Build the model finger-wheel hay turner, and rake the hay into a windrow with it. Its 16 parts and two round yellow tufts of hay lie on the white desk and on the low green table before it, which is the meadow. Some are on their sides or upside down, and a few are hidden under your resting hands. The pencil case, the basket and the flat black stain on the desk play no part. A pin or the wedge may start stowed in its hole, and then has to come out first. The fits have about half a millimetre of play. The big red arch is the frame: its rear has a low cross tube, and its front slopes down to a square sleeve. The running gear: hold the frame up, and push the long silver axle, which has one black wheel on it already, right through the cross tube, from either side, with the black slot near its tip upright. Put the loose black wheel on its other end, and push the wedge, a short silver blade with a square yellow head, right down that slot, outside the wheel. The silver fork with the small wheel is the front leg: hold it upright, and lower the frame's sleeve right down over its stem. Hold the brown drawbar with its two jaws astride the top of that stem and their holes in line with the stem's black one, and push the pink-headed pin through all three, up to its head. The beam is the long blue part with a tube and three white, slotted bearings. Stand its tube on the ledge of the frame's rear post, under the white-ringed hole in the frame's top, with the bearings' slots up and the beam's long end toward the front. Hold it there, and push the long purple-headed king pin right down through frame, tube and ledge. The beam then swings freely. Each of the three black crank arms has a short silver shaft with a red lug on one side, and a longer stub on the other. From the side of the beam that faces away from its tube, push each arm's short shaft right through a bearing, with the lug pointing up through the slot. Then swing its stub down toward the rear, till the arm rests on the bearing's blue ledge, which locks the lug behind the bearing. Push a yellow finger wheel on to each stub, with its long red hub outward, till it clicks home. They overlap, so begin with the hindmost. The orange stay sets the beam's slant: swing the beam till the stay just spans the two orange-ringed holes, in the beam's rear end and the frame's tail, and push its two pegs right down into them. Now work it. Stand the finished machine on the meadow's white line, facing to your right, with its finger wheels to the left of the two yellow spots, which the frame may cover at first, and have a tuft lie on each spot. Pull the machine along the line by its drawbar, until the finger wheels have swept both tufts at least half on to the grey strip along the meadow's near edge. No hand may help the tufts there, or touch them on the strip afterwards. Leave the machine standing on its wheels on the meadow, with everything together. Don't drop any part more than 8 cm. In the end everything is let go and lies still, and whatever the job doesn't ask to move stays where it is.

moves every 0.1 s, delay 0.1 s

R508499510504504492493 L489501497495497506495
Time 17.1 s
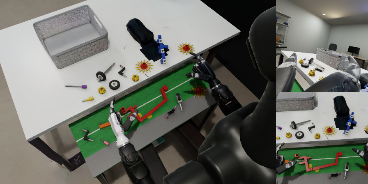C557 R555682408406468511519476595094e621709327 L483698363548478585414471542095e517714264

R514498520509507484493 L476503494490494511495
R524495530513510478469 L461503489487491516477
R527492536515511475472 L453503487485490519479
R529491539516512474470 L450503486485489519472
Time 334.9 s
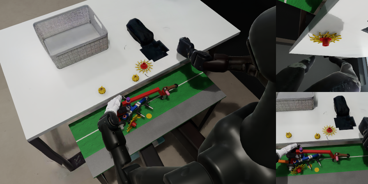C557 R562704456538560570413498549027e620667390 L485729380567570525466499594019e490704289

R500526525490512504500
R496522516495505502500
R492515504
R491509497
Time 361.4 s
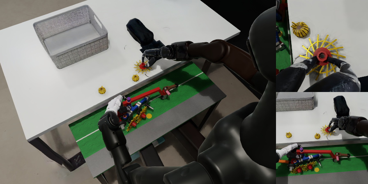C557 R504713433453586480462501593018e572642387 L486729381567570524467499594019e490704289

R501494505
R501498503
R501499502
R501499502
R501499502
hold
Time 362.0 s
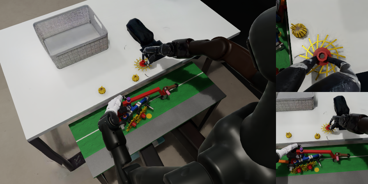C557 R504711434453586481463500593018e573640387 L486729381567570524467499594019e490704289

hold
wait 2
R499484497504495498490
R499469493508490496490
R504452489513483493490
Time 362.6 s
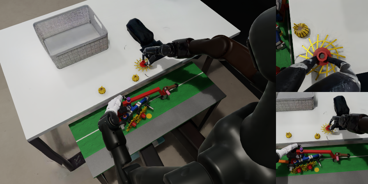C557 R504709432455587481459499591018e574636388 L486729381567570524467499594019e490704289

R510443487517479491490
R504452475515475492490
R496464463511472494490
R489479451506470495490
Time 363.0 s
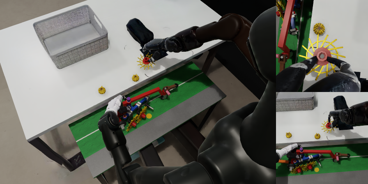C557 R507694424471595488433489573018e576616390 L486729381567570524467499594019e490704289

R485488443504469496490e497483494
R497483468511476496490e504480497
R513477496517484496490
R529474517522490495490
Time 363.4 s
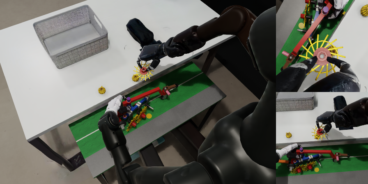C557 R506689407484598493408488538018e576605387 L486729381567570524467499594019e490704289

R532471521524491495490
R524480501521484494490e514474497
R514488482517477494490e509481497
R513496476515476493490
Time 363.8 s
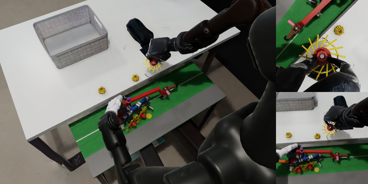C557 R515682410489598519402486517018e579596386 L486729381567570524467499594019e490704289

R513501476516476493490
R509504473517475494490e495494494
R507508470517474493490e471491476
R510514474512474490490
